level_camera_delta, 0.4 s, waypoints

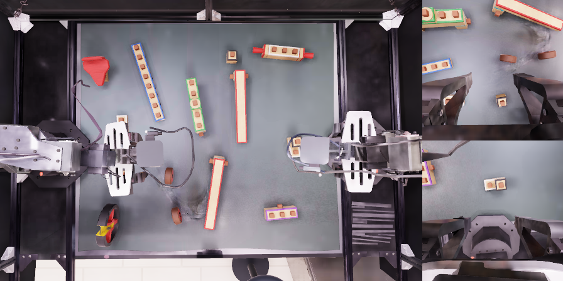R 280 588 3, -1 100 2, 0 -2 100, 54. L -156 637 -17, 30 95 -4, 10 -7 -99, 54. Camera 846, 1 100 4, 100 -1 0

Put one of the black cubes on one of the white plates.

R504497500498499497500 L374448517506512535500
